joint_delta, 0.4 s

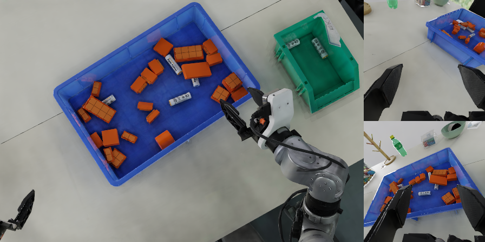R joints -16 -20 -38 -39 80 77 -30, 317 -191 150, 93 18 -32, 5 -93 -38, 64. L joints -31 55 9 34 -25 24 -72, 353 270 111, 65 -64 -41, -63 -75 17, 82. Camera 150 7 1017, 19 -9 -98, -43 -90 0

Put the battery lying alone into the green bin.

R331529720642624480149499
